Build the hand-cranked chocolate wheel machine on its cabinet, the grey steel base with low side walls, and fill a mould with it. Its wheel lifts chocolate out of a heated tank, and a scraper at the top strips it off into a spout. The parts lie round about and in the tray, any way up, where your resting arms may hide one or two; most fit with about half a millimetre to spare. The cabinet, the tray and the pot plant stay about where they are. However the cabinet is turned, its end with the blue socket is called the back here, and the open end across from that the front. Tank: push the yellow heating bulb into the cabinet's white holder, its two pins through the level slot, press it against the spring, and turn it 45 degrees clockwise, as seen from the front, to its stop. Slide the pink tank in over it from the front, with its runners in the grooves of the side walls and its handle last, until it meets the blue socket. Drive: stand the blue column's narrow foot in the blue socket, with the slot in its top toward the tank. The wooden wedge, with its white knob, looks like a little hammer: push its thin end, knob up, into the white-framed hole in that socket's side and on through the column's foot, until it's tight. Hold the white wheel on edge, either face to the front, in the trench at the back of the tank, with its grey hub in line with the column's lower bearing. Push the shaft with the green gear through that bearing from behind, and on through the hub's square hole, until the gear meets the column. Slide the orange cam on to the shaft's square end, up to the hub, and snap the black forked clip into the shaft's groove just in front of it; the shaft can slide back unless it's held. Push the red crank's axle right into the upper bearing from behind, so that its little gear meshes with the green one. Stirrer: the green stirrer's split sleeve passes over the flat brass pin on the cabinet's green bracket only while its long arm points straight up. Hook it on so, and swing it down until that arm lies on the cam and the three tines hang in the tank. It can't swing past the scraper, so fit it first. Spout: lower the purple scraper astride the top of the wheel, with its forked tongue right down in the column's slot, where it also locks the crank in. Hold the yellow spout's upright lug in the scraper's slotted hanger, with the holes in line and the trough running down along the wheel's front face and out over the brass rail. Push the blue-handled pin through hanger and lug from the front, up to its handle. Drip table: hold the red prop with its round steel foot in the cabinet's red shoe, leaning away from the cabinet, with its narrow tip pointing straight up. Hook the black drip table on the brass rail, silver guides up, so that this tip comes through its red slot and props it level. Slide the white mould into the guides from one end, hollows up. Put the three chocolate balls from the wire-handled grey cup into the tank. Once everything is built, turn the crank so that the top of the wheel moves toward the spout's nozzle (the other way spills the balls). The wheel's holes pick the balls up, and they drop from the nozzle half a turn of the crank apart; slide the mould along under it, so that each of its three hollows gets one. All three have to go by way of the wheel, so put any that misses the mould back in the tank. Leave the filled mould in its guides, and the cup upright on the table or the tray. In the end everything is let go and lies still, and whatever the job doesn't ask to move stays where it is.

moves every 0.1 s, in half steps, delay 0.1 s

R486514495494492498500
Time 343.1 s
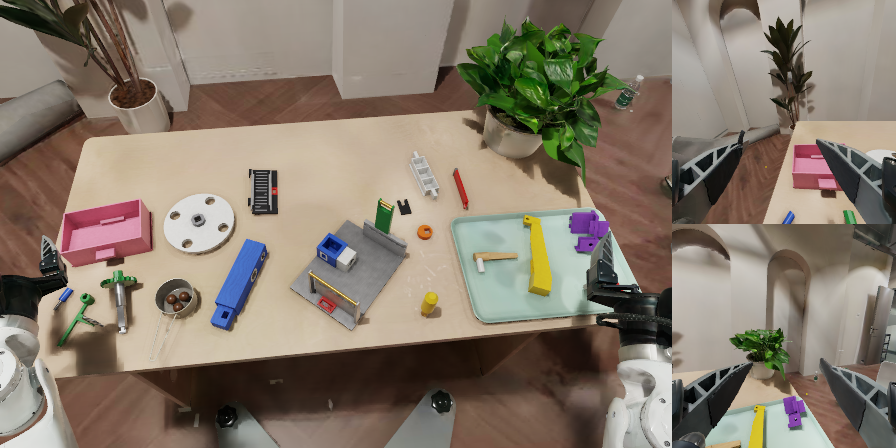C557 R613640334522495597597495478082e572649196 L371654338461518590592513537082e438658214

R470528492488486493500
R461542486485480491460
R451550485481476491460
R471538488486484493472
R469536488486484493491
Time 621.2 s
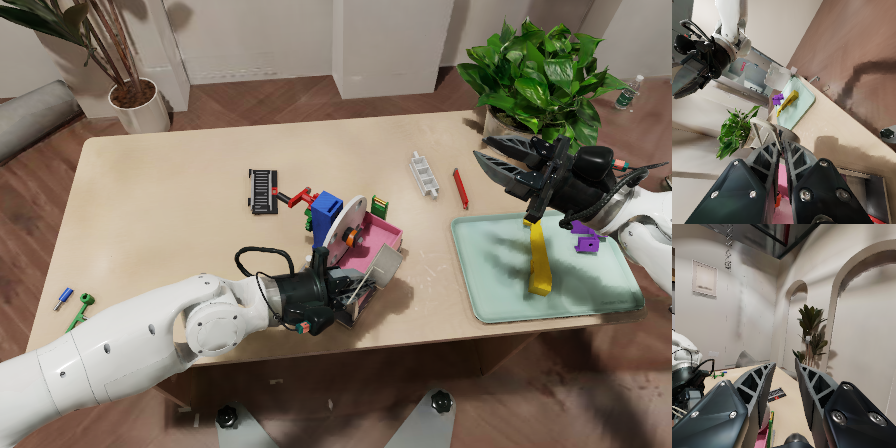C557 R553619359411490545546492588023e624597256 L515664329589531533492582443003e399619260

L485504509482500473497
L487504511482500473497
L487504509482500473497
L487504509482500471497e514528495
L488506507484500475497e514528497
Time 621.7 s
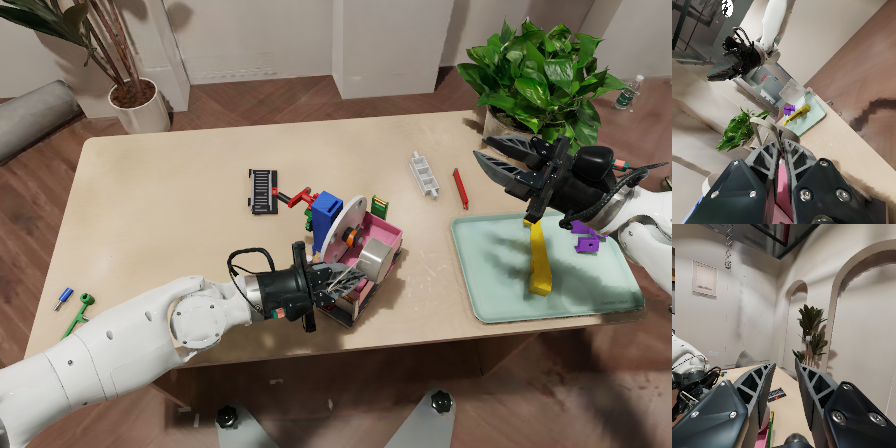C557 R553619359411490545546492588023e624597256 L511664332595512529512570430003e401622260

L490506507485500477497
L496502504491500487497
L500504500
L502500496
L504500496
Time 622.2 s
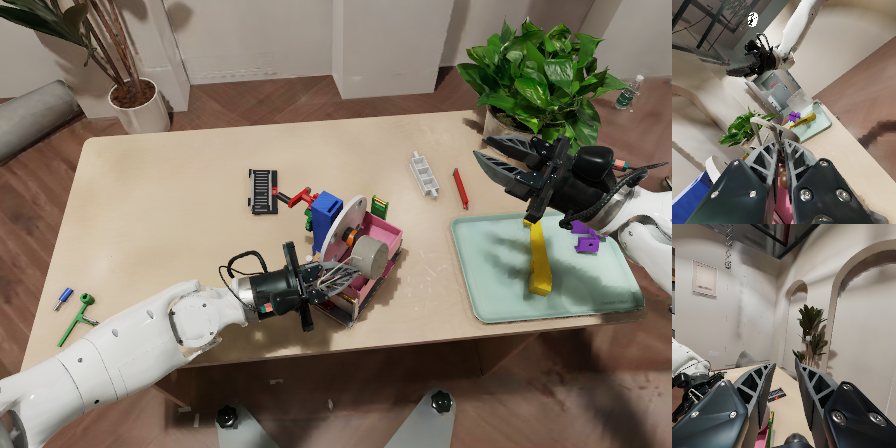C557 R553619359411490545546492588023e624597256 L509665334596502529521562424003e403626260

L510500493509502513497
L515498487516502525497
L517490487520502529497
L519490487522502529497
L519492485520502527497
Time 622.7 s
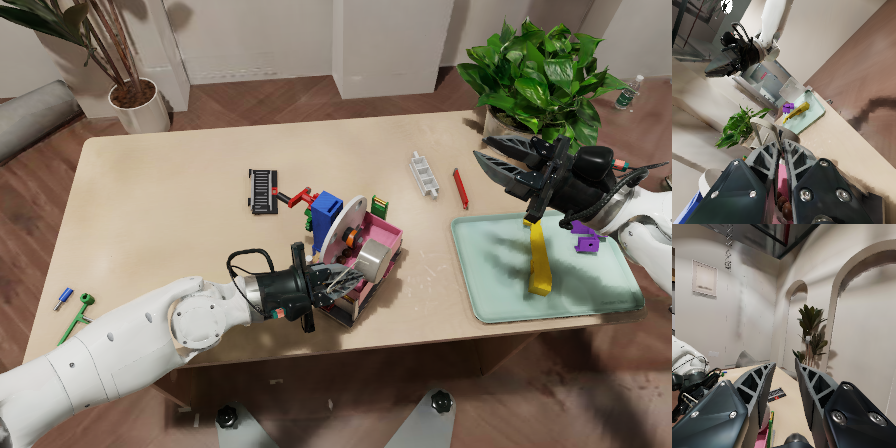C557 R553619359411490545546492588023e624597256 L511666332594517530508573432003e401623259

L519494485518502527497
L513496489511502517497
L513496489511502515497
L511502489515500521497
L515496487511502517497
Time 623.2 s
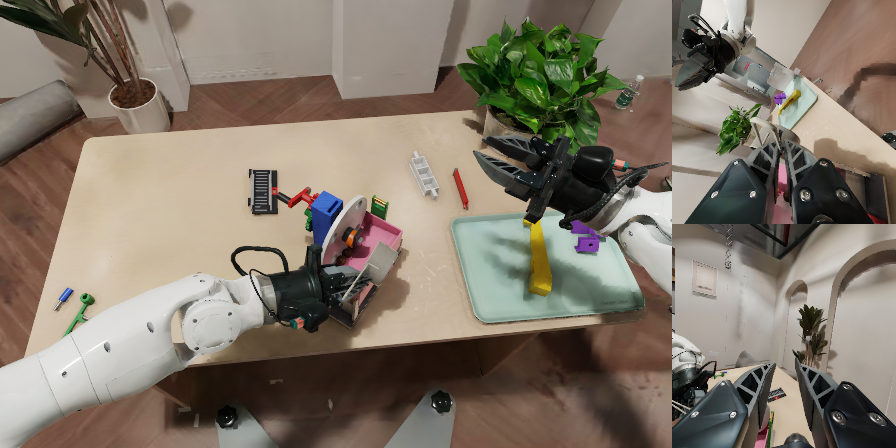C557 R553619359411490545546492588023e624597256 L514665331588532534492582444003e399620259

L513498487511502519497
L513498489515502523497
L515496487513504517497e504504502
L511496491506502506497e504508498
L506498494
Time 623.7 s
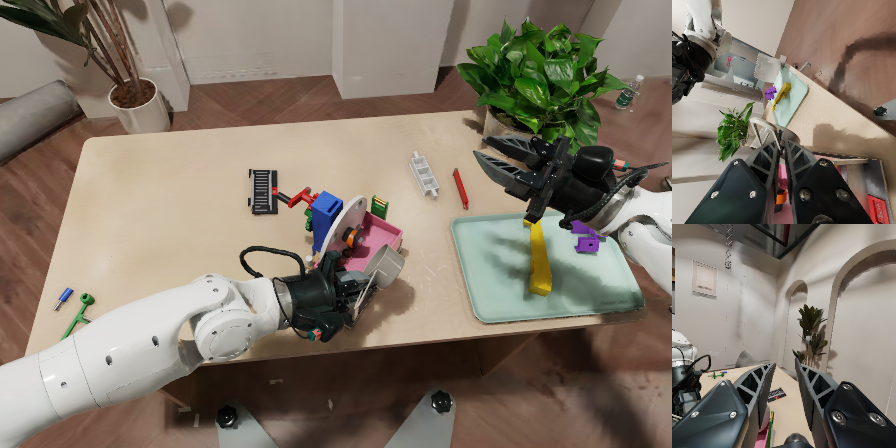C557 R553619359411490545546492588023e624597256 L516665329583543537477585453003e399619260

L504498496
L504500498
L504500498
hold
hold
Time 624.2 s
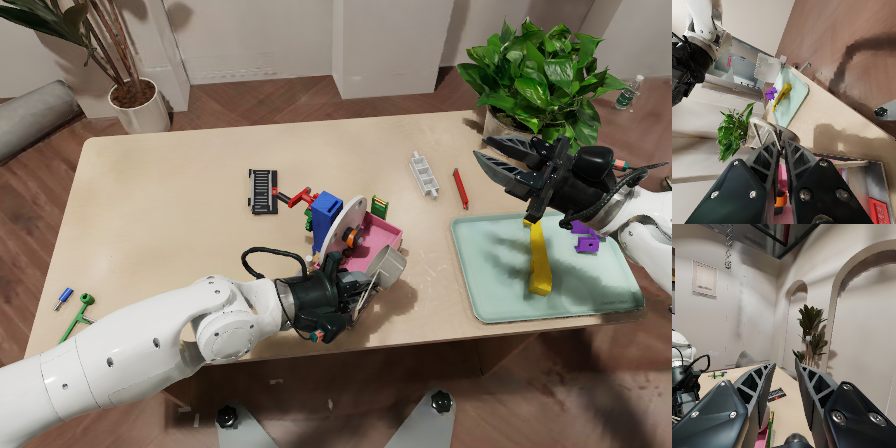C557 R553619359411490545546492588023e624597256 L517665328583542537478585453003e399619260

hold
L500478500502498506497
L498458500503496512497
L487448489507496512497
L469458478507494512497
L454482469505494514497
L446500463507494516497
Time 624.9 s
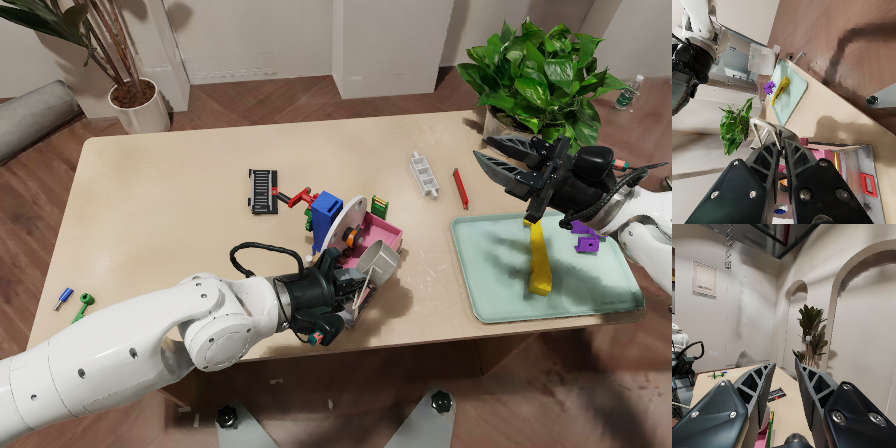C557 R553619359411490545546492588023e624597256 L512657325575550543470584454003e396614257

L458508469505494514497
L460516465503496514497
L448522463505494516497
L443526456503492516497
L470514472501496508497
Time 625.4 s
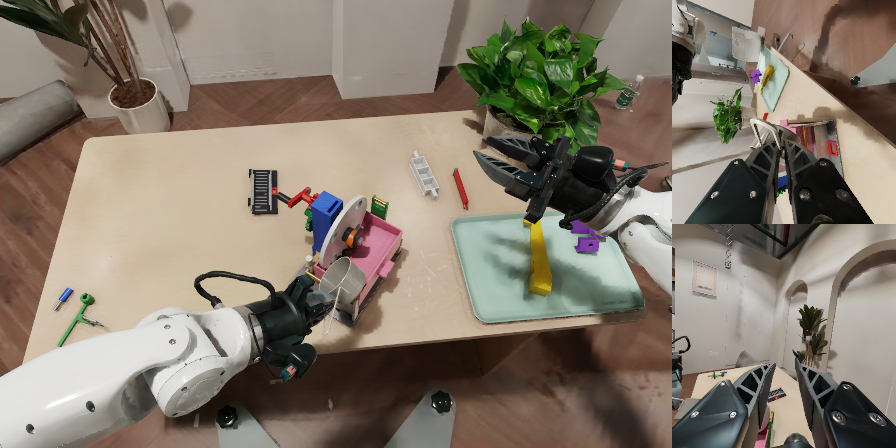C557 R553619359411490545546492588023e624597256 L499660317565558550460581457003e390607246

L465516480501496510497
L445524481505494516497
L435530476505492518497
L463518484501496510497
L462518496501496510497
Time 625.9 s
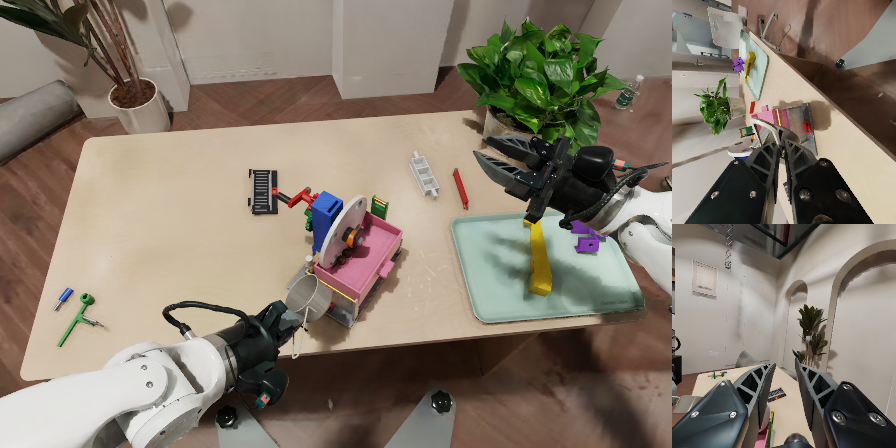C557 R553619359411490545546492588023e624597256 L487665313554563555453578458003e387601237

L443522506505494514497
L431528508503492516497
L456520505501494510497
L459518515503494512497
L446522529505492516497
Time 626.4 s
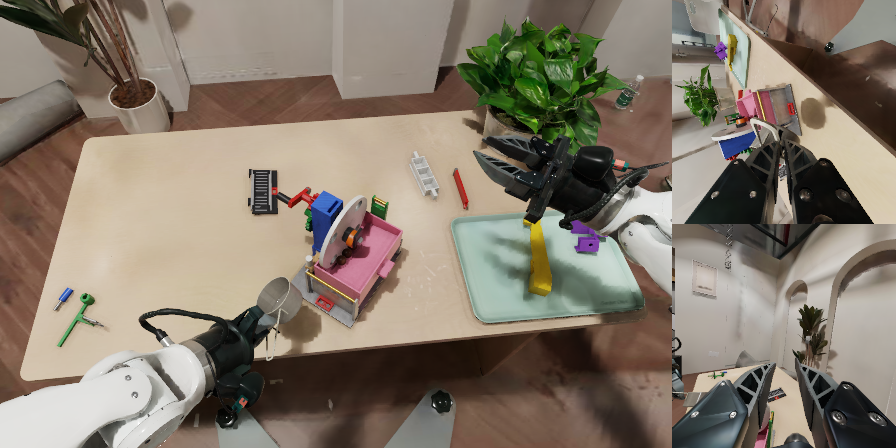C557 R553619359411490545546492588023e624597256 L475670314545566560446573459003e386597232

L436526536505490518497
L458516523503494512497
L464514528503496510497
L455516539505494514497
L445518549505492518497
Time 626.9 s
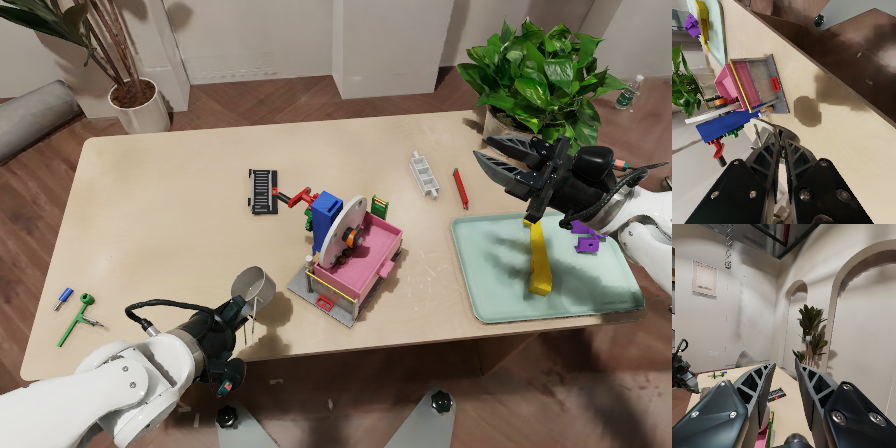C557 R553619359411490545546492588023e624597256 L463675322532569565439568458003e386598233

L466510532503494512497
L468508536505494510497
L459512548507494514497
L448516555507492518497
L468510536503494512497e505524508
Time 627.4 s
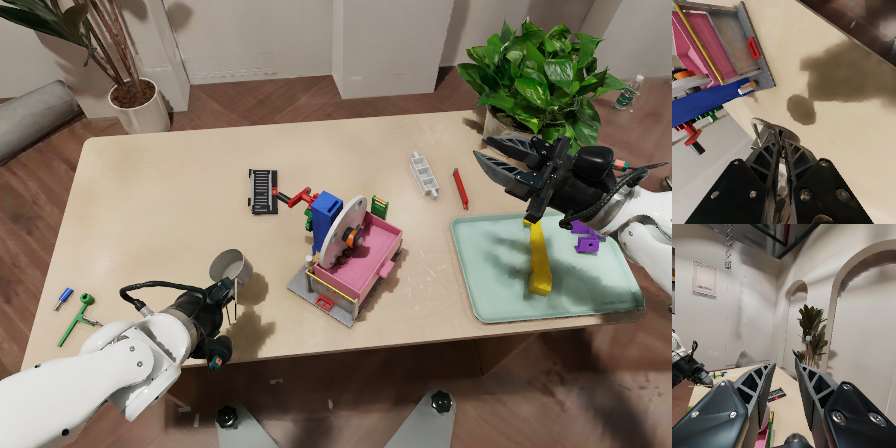C557 R553619359411490545546492588023e624597256 L452679332519570569433561457003e387601237

L468510536503494510497e505526508
L459512548507494514497
L451518553507492518497
L470512534503494510497
L468514534503494510497
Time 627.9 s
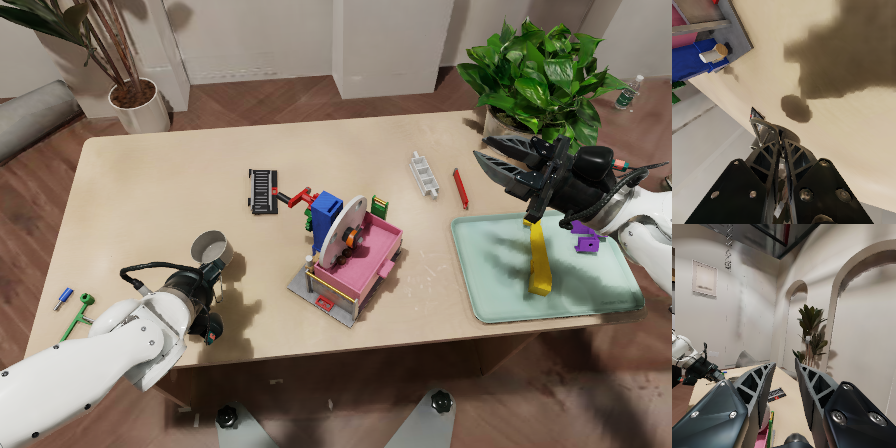C557 R553619359411490545546492588023e624597256 L442682343506568573428554456003e389607242

L457520545505492516497
L455522547505492516497
L474514528503496510497
L477516521501496508497
L477520523503496508497
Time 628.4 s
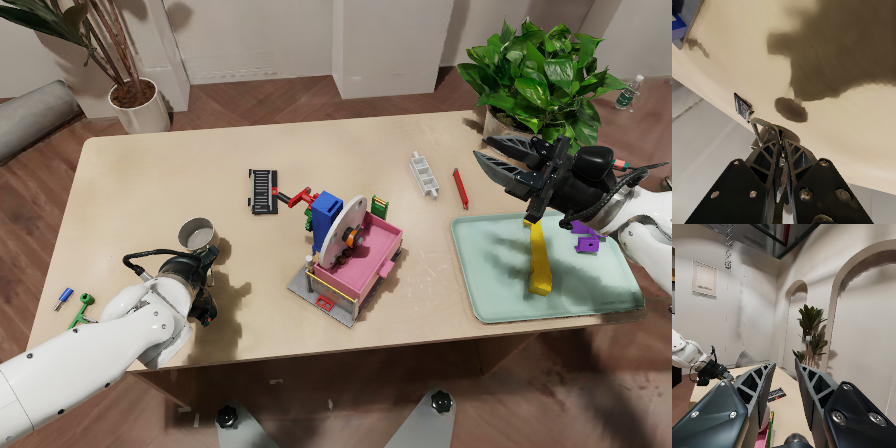C557 R553619359411490545546492588023e624597256 L434686352495565576425547454003e391612247

L477522523503496510497
L483520517501496508497
L489512509
L492512505502498504497
L496514504
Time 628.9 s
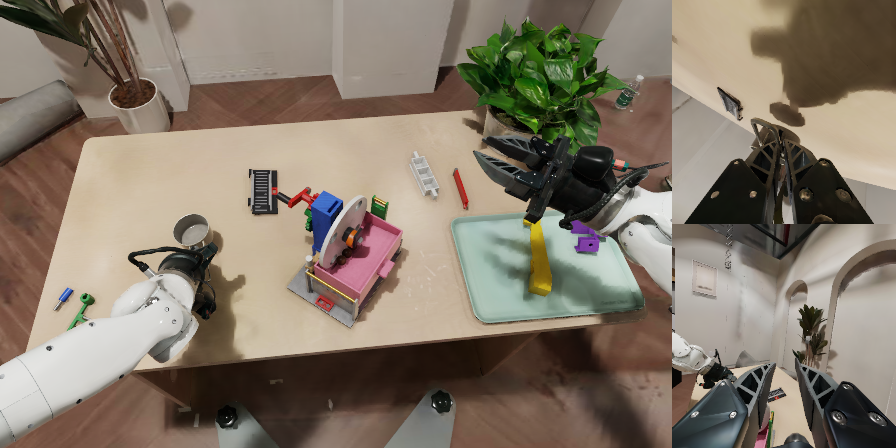C557 R553619359411490545546492588023e624597256 L430690357489563577423544453003e393615250

L498520500500498504497
L496518500
L498518498500498504497
L496516500502498506497
L500512500
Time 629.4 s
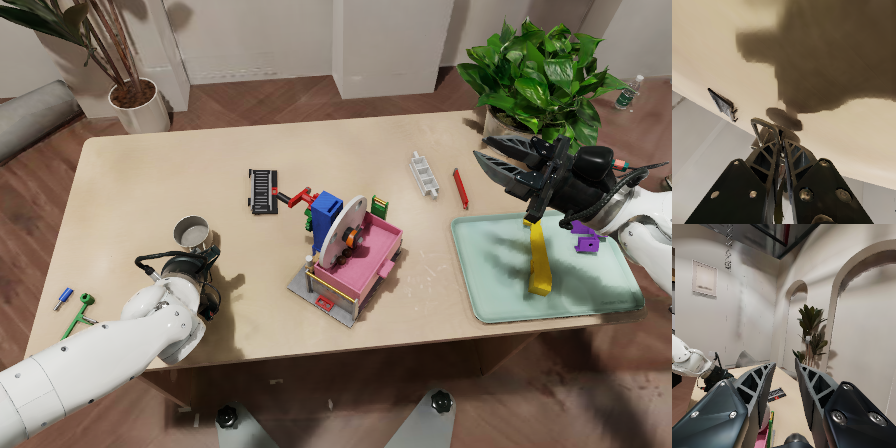C557 R553619359411490545546492588023e624597256 L430693357485561578422541453003e395617251

L498506498
hold
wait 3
L498508498
L498512498
L500512500
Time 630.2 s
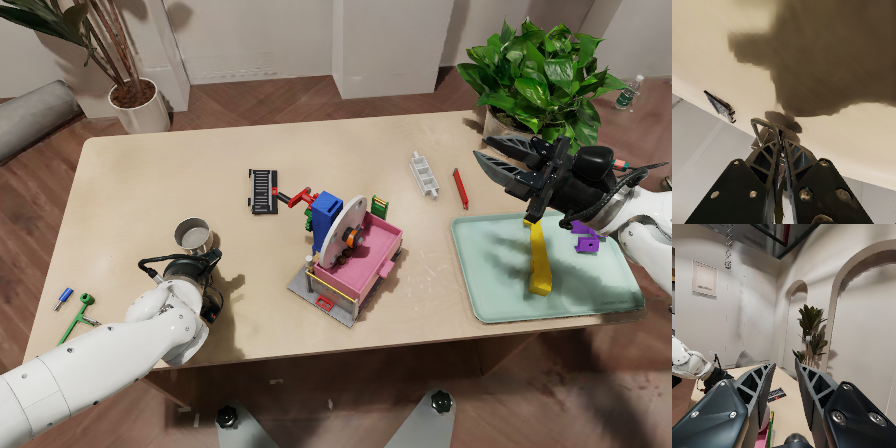C557 R553619359411490545546492588023e624597256 L429695357484561578422541452003e395618252

L502512500500498500497
L500514500
L500514498
L500508500
L502508500
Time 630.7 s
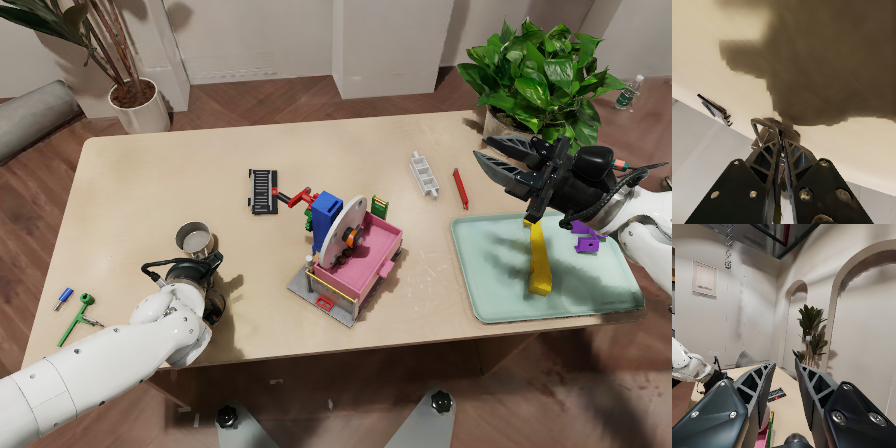C557 R553619359411490545546492588023e624597256 L429698357483561577422540451003e396620253

L502508500
L500508500
L500504500
hold
L500504498
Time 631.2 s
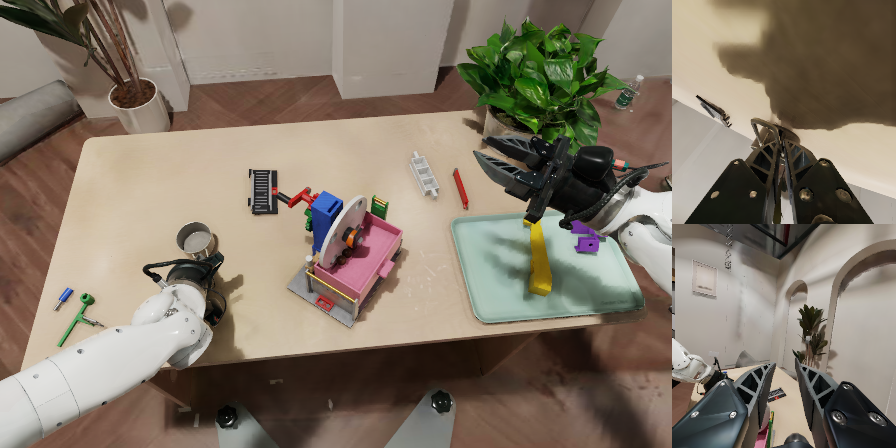C557 R553619359411490545546492588023e624597256 L429699357483561578422541452003e397620253

L500504498
L500504498
hold
L500500500
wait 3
L500500500500500500514
L500500500500500500511
L500500500500500500507
hold
hold
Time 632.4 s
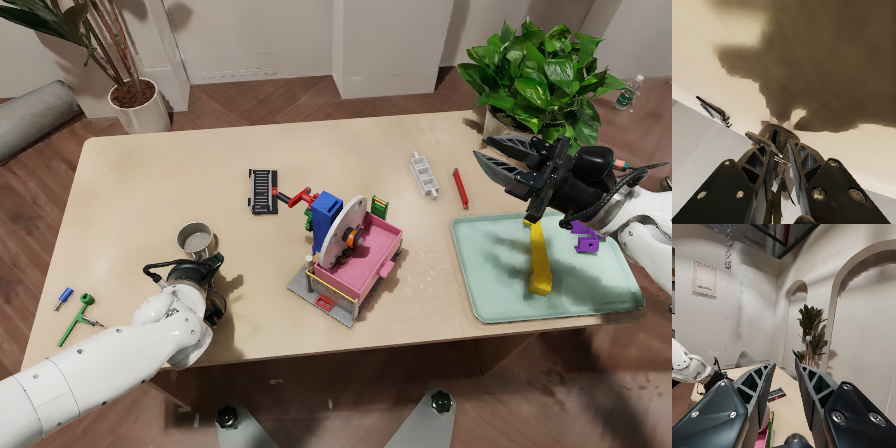C557 R553619359411490545546492588023e624597256 L429699357484561578422541452013e396620253

hold
L503488488
L506478474
L507474476500498500500
L505474482
L502460492498492504500
L496446498494484506500
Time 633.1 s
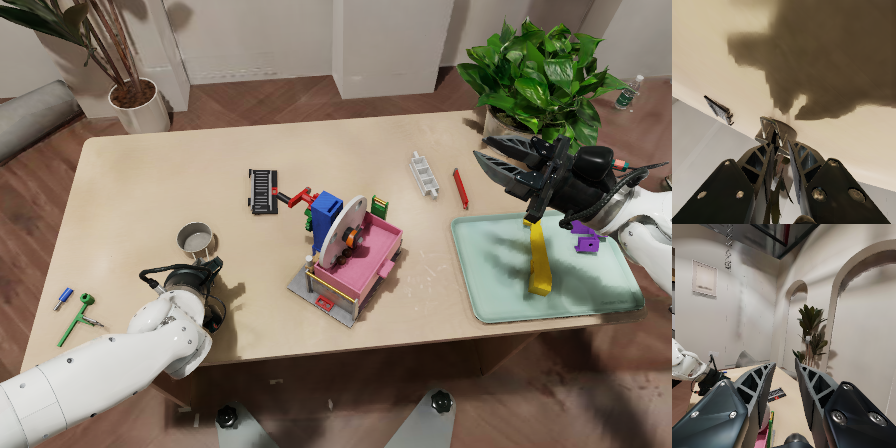C557 R553619359411490545546492588023e624597256 L429694352481563576423539449013e394617250

L487444487494482506510
L470452470494480506510
L475472476496486504505
L474484474496486504500
L457492457492480505500
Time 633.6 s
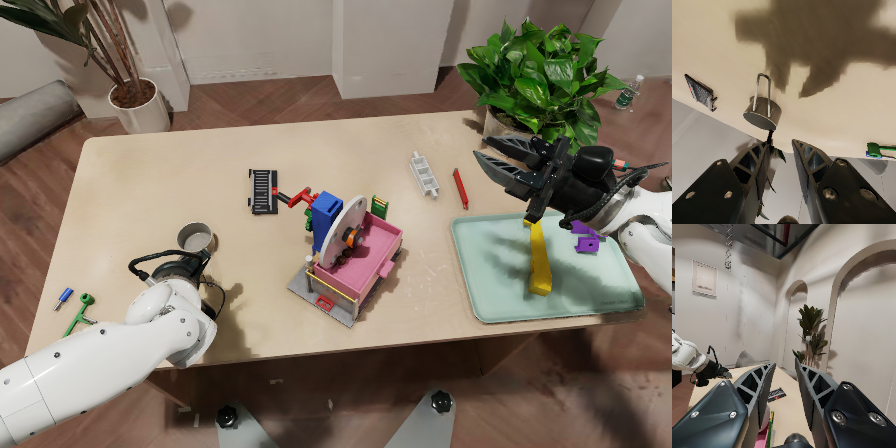C557 R553619359411490545546492588023e624597256 L423685346465566567431530434023e393614250

L453492457492480507500
L455494457492480507500
L453498455492478507500
L453500455492478507500
L453502455492480507500
